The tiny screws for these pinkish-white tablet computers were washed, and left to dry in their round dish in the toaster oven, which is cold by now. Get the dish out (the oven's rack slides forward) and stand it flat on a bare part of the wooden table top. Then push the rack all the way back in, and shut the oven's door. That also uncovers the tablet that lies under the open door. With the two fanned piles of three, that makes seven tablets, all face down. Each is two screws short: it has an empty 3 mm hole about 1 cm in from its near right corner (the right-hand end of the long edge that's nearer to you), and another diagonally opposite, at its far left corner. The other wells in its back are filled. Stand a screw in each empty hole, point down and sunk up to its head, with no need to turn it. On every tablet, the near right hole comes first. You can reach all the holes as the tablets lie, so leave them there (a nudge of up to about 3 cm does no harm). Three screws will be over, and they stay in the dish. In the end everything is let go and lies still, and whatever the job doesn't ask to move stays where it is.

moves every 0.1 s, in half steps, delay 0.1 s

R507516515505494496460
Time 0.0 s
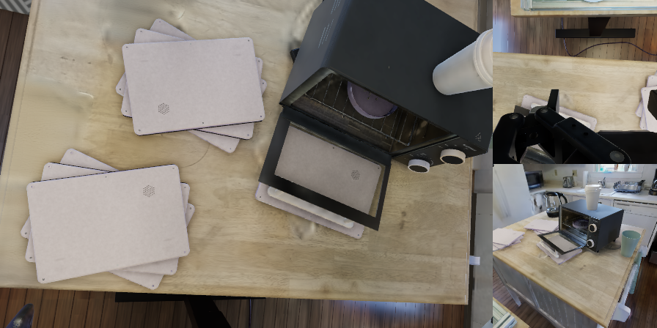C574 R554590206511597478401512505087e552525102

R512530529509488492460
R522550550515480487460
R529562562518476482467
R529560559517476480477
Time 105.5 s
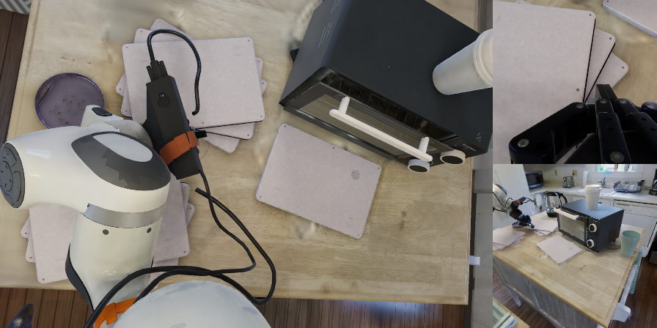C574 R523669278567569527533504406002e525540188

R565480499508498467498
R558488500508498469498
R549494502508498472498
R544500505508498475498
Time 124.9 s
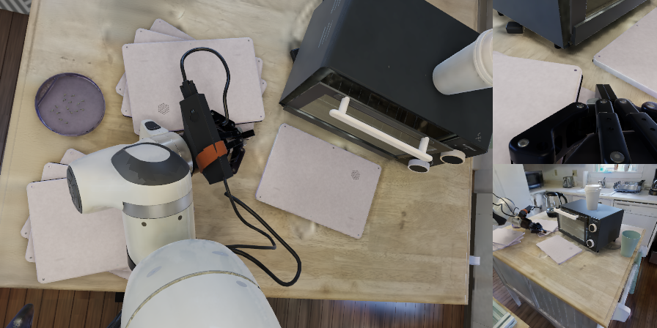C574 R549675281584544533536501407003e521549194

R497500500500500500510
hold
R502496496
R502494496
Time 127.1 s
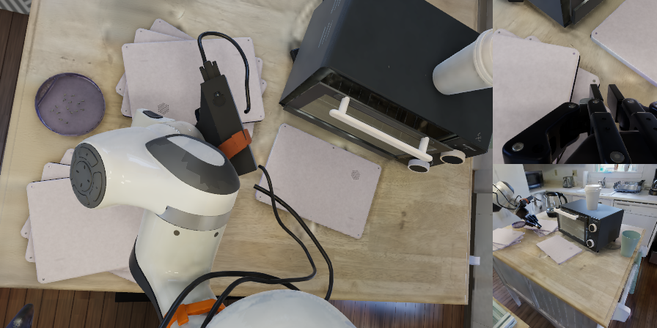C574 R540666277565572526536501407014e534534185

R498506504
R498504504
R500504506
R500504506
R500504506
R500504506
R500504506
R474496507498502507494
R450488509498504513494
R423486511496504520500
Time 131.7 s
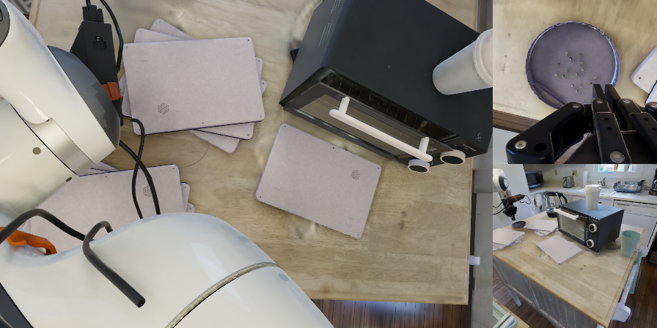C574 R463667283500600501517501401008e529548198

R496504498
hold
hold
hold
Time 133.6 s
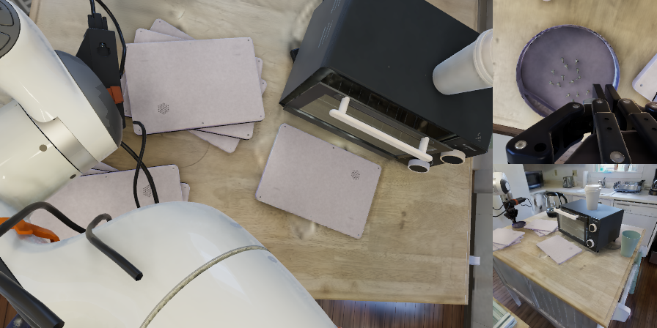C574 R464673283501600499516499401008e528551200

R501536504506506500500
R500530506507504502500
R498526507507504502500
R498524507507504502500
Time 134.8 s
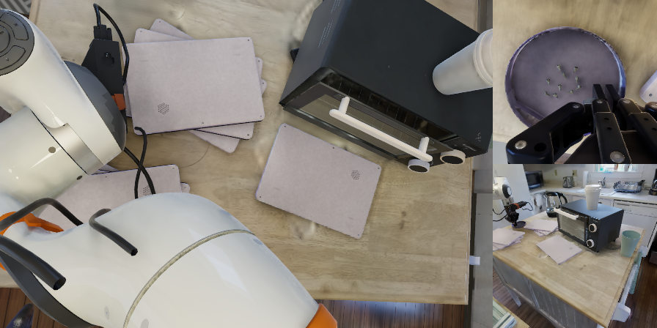C574 R464679282500600498515498401008e527553201

R502514506
R504510505
R503506503
hold
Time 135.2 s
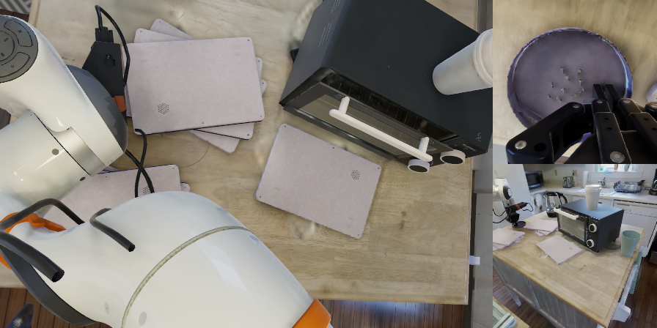C574 R464681283500600500514500401008e527554202

hold
R502498499
R502500499
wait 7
R500500500
hold
hold
hold
hold
hold
R500502500
hold
hold
hold
hold
hold
R500502500500500500492
R500500500500500500492
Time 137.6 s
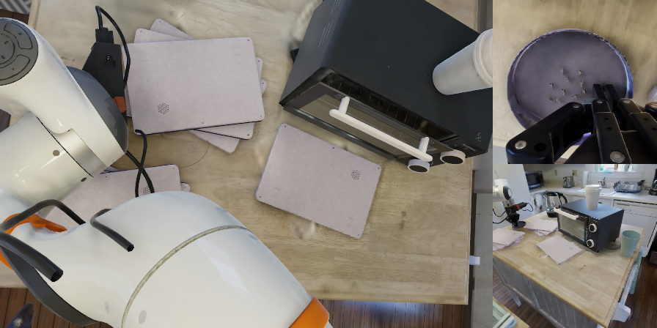C574 R464681283500600501514501401007e527554202

R500500500500500500494
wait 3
R500476500
R500450500
R525422502499504490498
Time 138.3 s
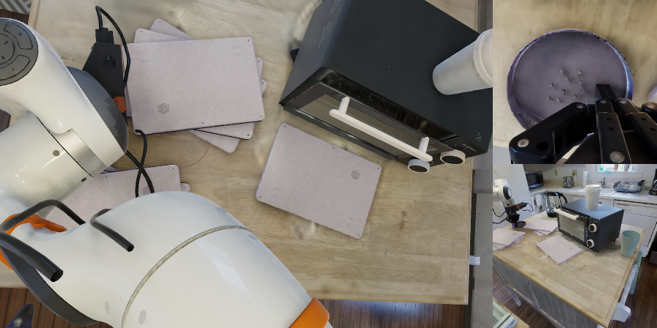C574 R464681283500600501514501401002e527554202

R550398500497506481498
R578412499494510471498
R596434502493512464498
R588462501494512466498
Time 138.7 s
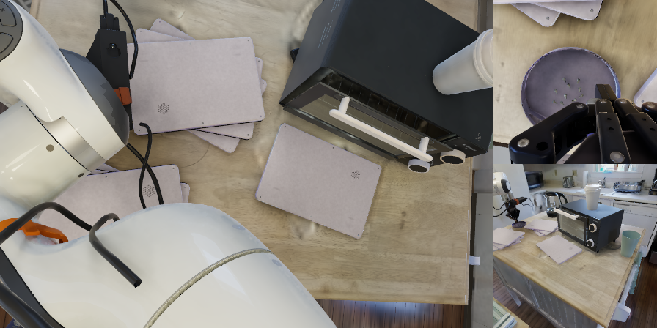C574 R469672284506600500512500401002e528550199

R586480502494512466498
R585486504494512463498
R575486504494510466498
R577484507494510466498
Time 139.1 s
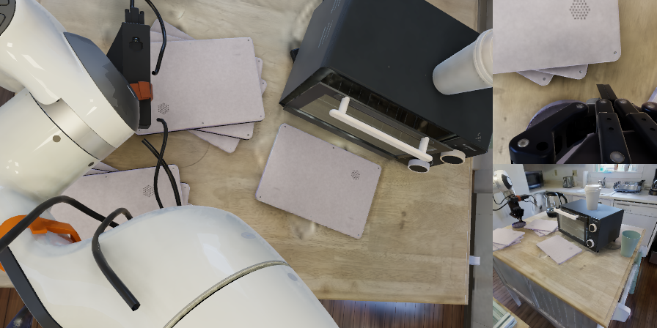C574 R486668284525597497505495400002e528548197

R580486510494512463498
R573490511495512467498
R574492513496512464498
R579492512497512463498
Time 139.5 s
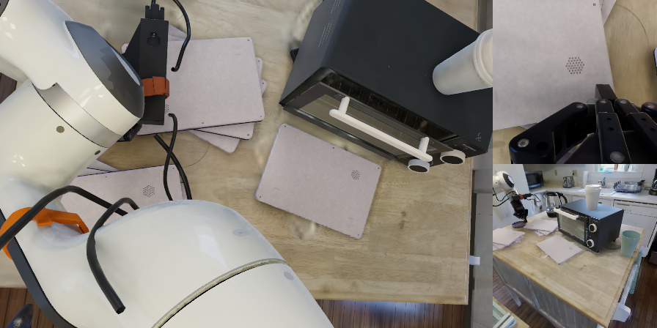C574 R499667285541591494500493400002e526549198

R570492511497510466498
R573490511497510466498
R577488513497510463498
R571488513497510466498
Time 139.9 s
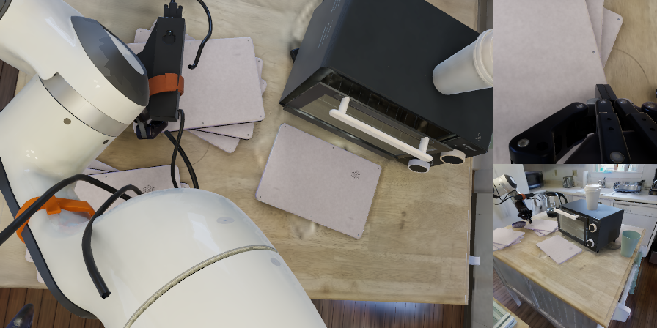C574 R510666286554584491495493400002e525552199

R574490513498510464498
R579490512499512462498
R569490510498510464498
R572490510500510463498
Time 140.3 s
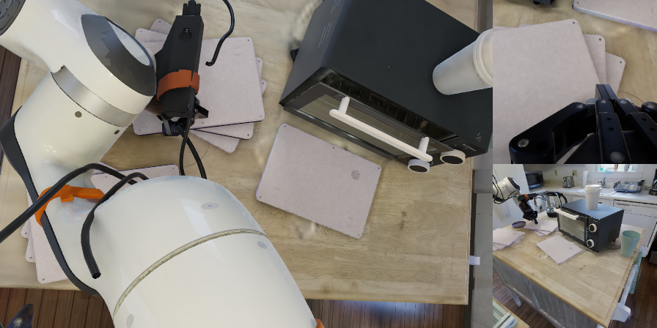C574 R523665287567573489490494401002e523555201

R573488511499510462498
R567488511500510463498
R562494510501508467498
R550498510499508472498
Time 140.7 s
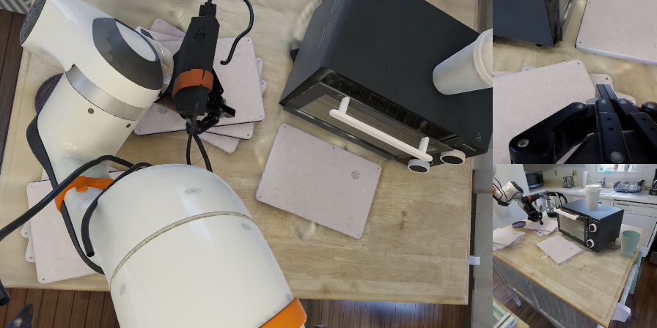C574 R536665288579560486485496401002e522560203

R543498508500506476498
R535498507500506479498
R526496506500506482498
R520494504500506484498
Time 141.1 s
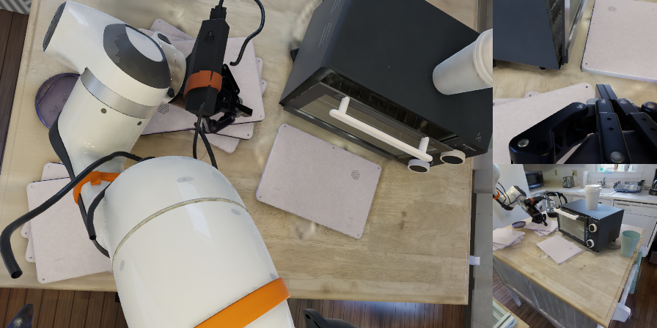C574 R545666289585551485484499401002e521564205

R511494504500506487498
R503498503499504490498
R497504503499504493498
R493506501500504494498
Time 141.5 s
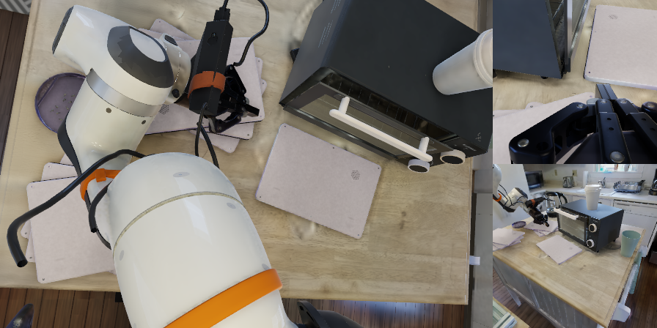C574 R549666289587546485483500402002e520567206

R493506501499504496498
R493504501499504496498
R493500501
R493498501
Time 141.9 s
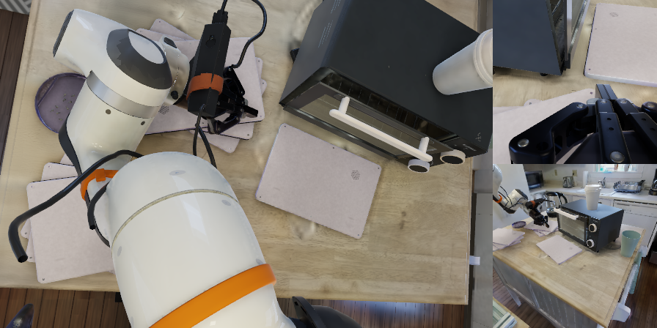C574 R549668289588545485483500402002e520568207

R493496501
R493494501
R493494501
R493494501
R493496501
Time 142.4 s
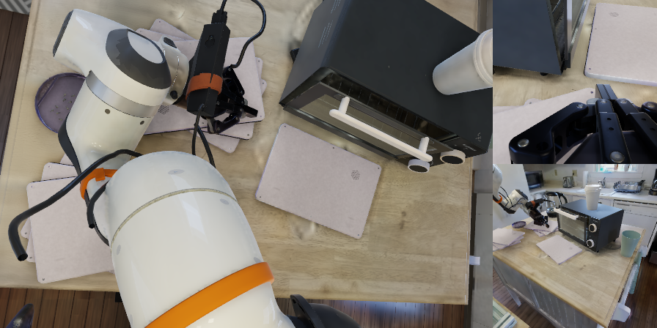C574 R548668289588545484482500402002e520569207

R494498500
hold
hold
hold
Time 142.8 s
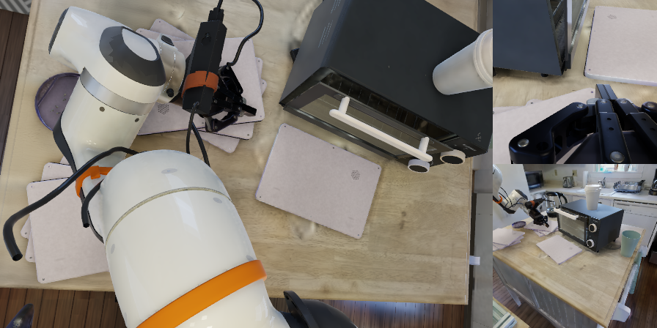C574 R548668290589543484481501402002e519571207

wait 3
R516504497
R528508499
R536512498
R537516500
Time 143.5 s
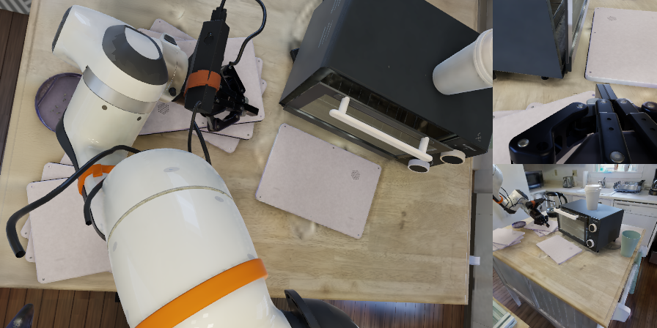C574 R549667290589543483480501402002e519571207

R533516498
R527516501
R520514502501494504498
R513516502501494504498
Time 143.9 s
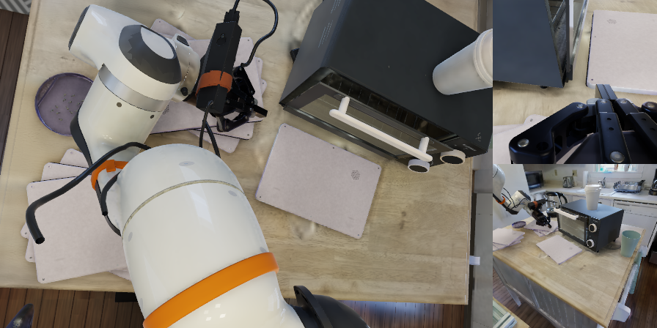C574 R553668289589542481478501402002e521571208

R507516502500494503498
R504514502500494503498
R504512502500494503498
R505512503501494504498
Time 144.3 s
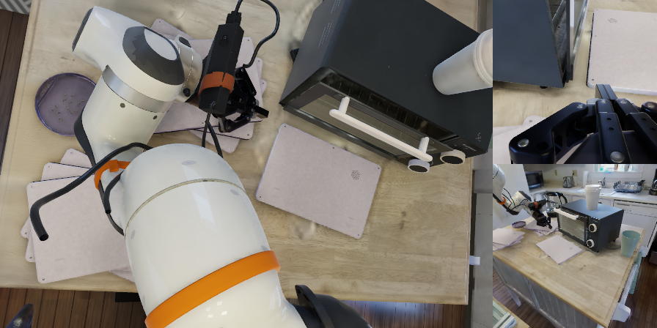C574 R554669289588542481478501402002e521571208

R504510505501494504498
R504510505501494504498
R506506500
R506502500
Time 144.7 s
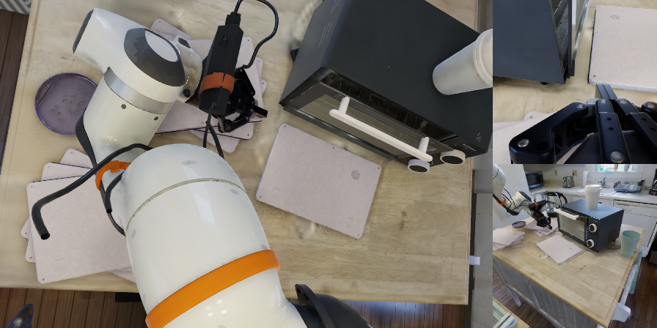C574 R554671290588543482479501402002e521571208

R506496500
R503492500
R500494500
R499496498
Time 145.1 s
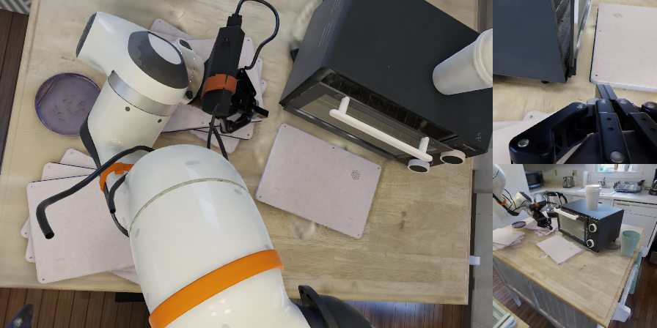C574 R555671290588544483481500402002e522571208

hold
hold
R497504500
R497504500
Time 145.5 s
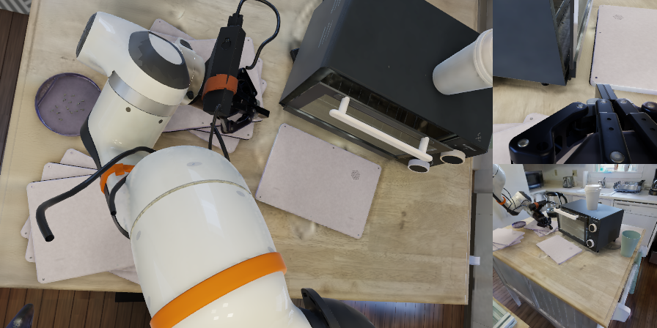C574 R555671290588544483481500402002e522570208

hold
hold
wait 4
R501504502
hold
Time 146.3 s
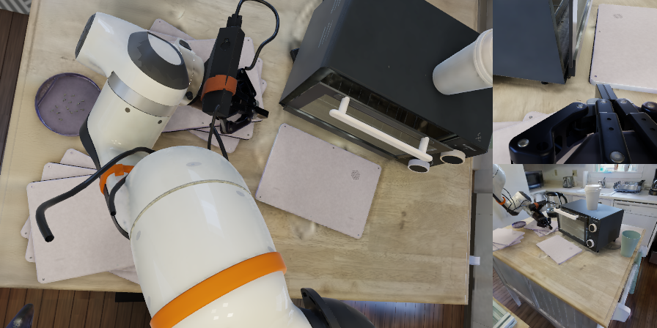C574 R555671289588544483481501402002e522570208

R500504500
R498504501
R498504501
R500504503
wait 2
R500502503
hold
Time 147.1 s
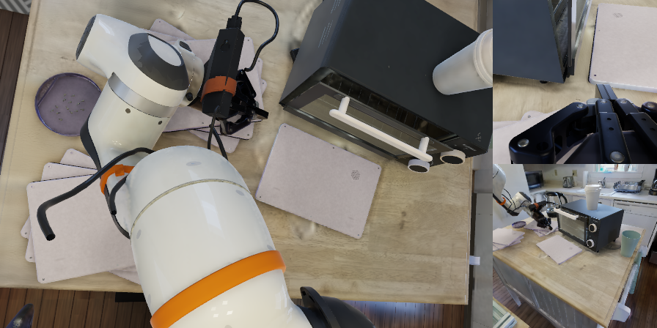C574 R555672289588544483481500402002e522570208

hold
R498500504
R498502504
hold
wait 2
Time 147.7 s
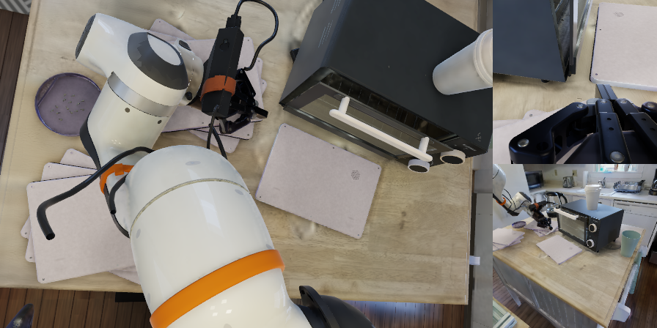C574 R555672290588544483481501402002e522571208

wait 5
R500496500
R500490500
R500484500
R500478500
R500470497
R502464496
R492468491
R484472487
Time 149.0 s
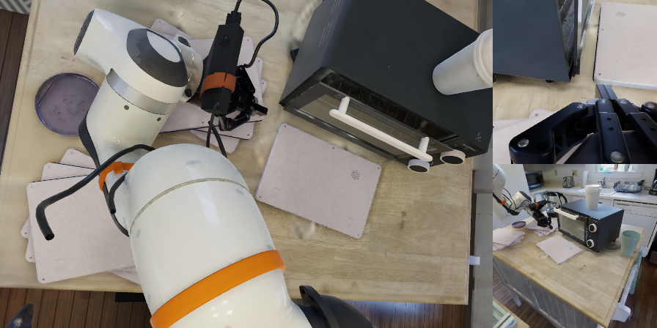C574 R554671291588545484481502402002e522571208

R477476485
R473478484
R472482482
R474484482
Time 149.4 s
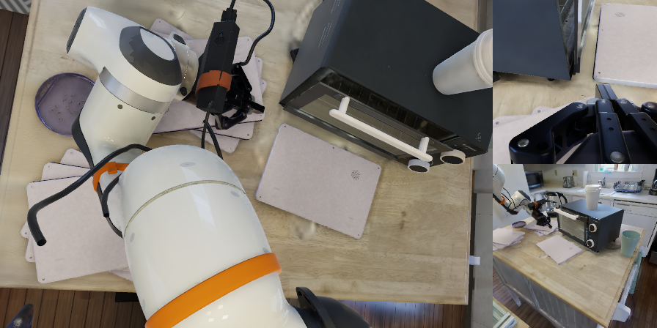C574 R552670292588545485482502402002e521570208

R477488483
R477490483
R483490483
R487492485496504498498
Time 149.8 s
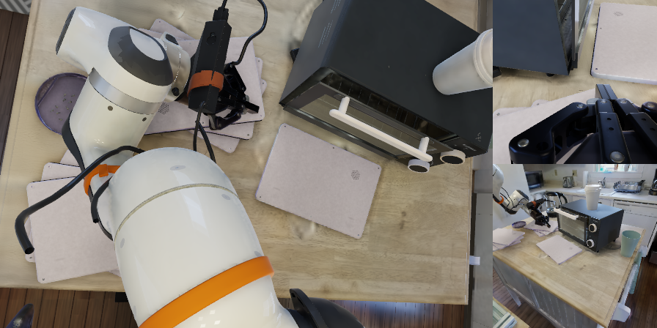C574 R549669291588545485483502402002e520571208

R491492484496504498498
R493492485494504500498
R494492484
R494492484
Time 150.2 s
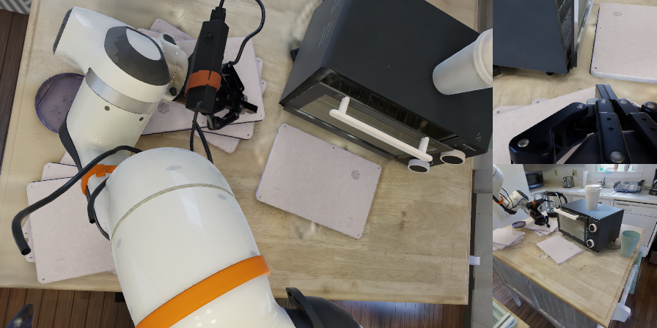C574 R549669291589544485482502402002e520571208

R493492485
R494494490
R496496493
R499496496
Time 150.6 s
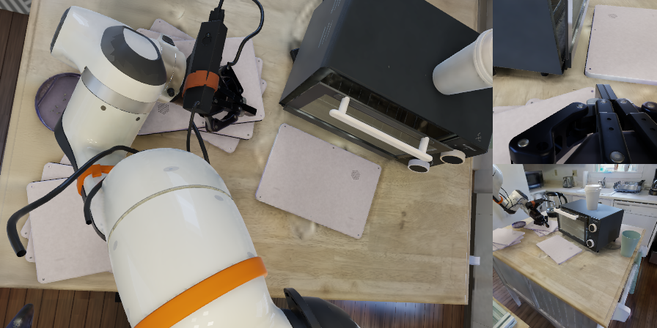C574 R548668290588544483481500402002e519571207

hold
hold
hold
hold
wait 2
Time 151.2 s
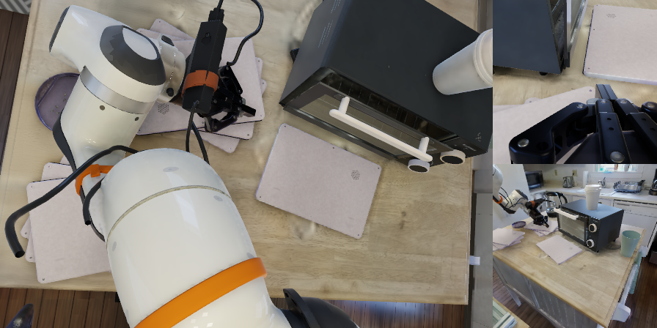C574 R548668289588544483481500402002e519571207

hold
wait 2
R503502497
R517506498
R530508501
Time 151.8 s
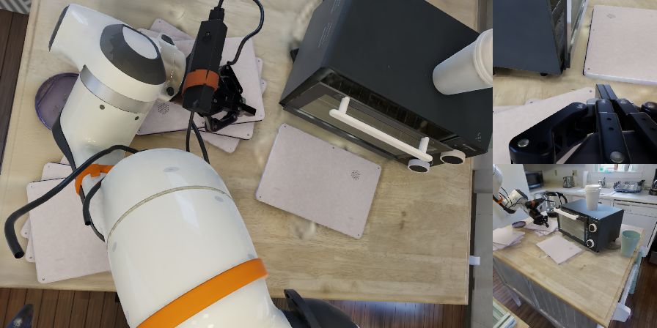C574 R547668290588544483481500402002e519571207

R538510502
R536512506
R531512508
R522512510504494502498
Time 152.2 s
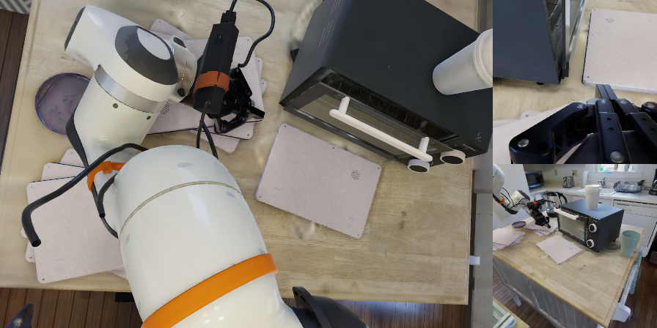C574 R552668288588543480479499402002e521571208

R515510511504494502498
R508510512504494502498
R505510512504494502498
R502510511504494502498
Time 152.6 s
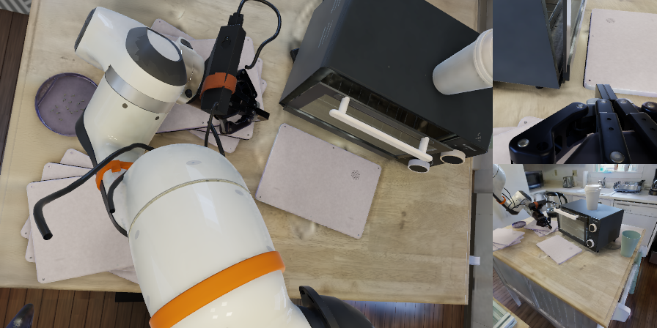C574 R555669288588543480478499402002e522570208

R502510511504494502498
R500508513504494502498
R502508514504494502498
R502508514504494502498
R502508514504494502498
R502506511504494499498
R504502507
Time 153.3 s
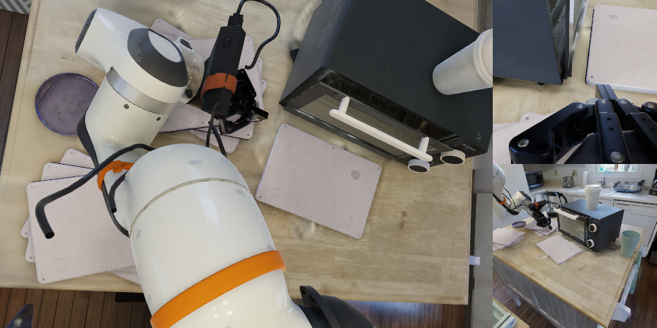C574 R555671289588544481479499402002e522570208

R501500504
R501500502
hold
hold
